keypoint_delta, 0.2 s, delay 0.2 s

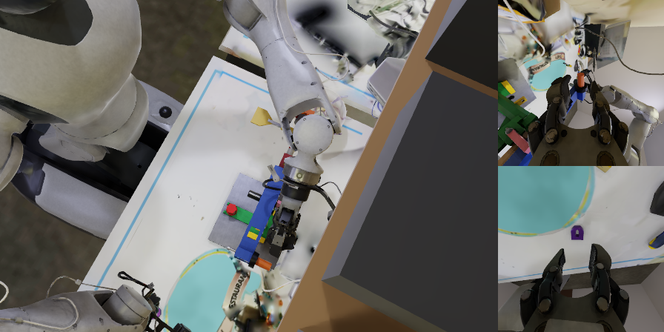R -242 1124 -26, 0 100 1, -64 1 -77, 45. L 58 935 107, -28 42 -86, -19 -90 -38, 34. Camera 1199, 0 96 29, 100 0 0

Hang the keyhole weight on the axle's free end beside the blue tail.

R501520503503501500497499494 L498506491501505501499496498
